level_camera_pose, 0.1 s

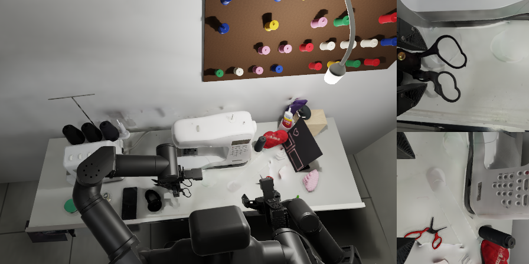R 256 1126 261, -10 83 55, 98 -1 19, 108. L -111 1188 297, 1 100 -1, 12 -1 -99, 54. Camera 1293, 0 89 45, 100 1 0
R564782315490583555598499519108 L472797324501600499512499401054

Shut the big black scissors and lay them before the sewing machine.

L480799321500600499495499400013
